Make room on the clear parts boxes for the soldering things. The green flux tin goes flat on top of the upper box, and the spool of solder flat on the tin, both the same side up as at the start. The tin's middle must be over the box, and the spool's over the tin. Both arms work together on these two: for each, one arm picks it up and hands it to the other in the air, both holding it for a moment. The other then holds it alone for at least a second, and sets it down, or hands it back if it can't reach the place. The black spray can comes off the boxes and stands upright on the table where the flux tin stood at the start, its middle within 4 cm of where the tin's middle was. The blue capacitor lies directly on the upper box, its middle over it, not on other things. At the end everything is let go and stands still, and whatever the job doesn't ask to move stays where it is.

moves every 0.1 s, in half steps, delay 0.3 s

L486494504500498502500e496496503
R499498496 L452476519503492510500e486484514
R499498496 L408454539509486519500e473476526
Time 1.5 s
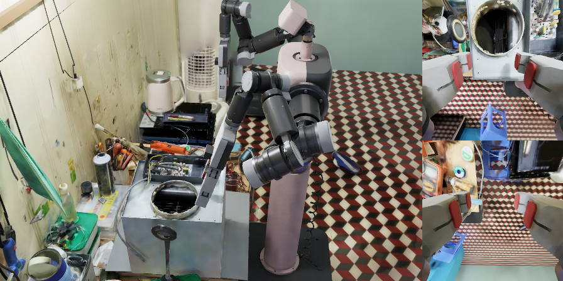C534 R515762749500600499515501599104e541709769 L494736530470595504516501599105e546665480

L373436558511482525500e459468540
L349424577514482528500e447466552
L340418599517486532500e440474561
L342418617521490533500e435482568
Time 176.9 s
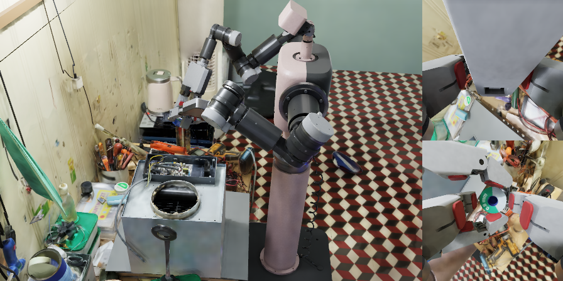C534 R465759669464585461456521587081e532718735 L464757674444558560583547531047e514665561

R500502500500500500481
hold
hold
hold
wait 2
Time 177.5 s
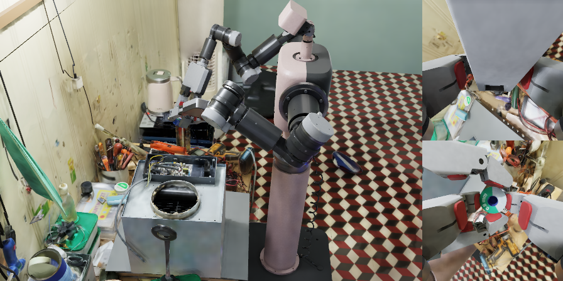C534 R465760669464585461456522587060e532718735 L464757674445558560583547531047e514665561

hold
hold
R498502498500500500491
R498504498500500500490
R498502500500500500510
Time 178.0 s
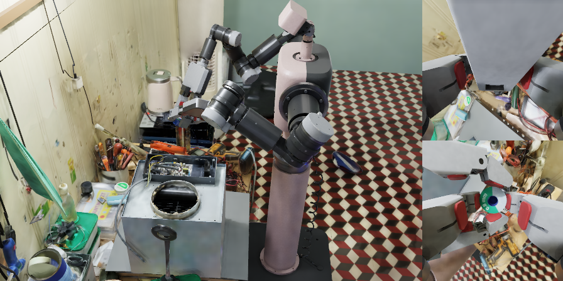C534 R466760669464585461456522587060e532718735 L464757674445558560583547531047e514665561

R500502500
hold
R500500500500500500507
hold
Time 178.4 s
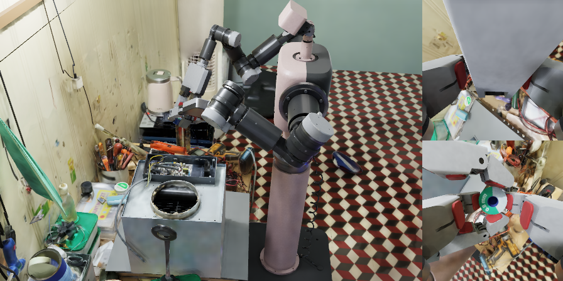C534 R465760668464585461456522587048e532718735 L464757674444558560582547531048e514665561

hold
hold
L500500500500500500536
L500500500500500500536
L500500500500500500511
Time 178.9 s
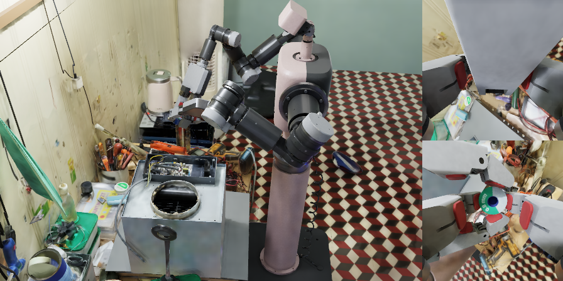C534 R465760668464585461456522587049e532718735 L464757674444558560583547531047e514665561

hold
hold
hold
hold
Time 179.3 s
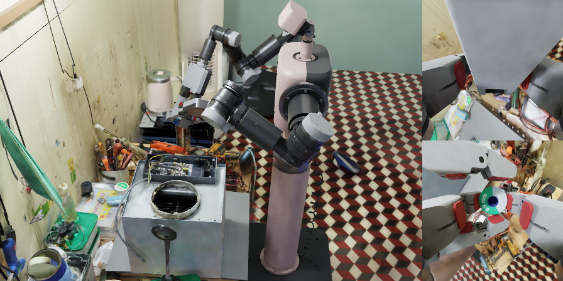C534 R465760668464585461456522587049e532718735 L464757674444558560583547531079e514665561

hold
L502498498
L501498496
L501498496
L501498496
L501500496
L501500496
L503500495
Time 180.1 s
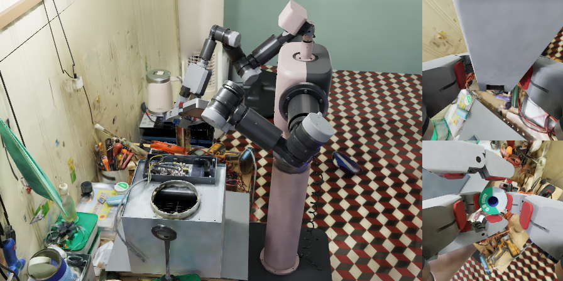C534 R465760668464585461456522587049e532718735 L464757673444558559583547531079e514665561

L504498497
L502498498
L502498498
L501498496
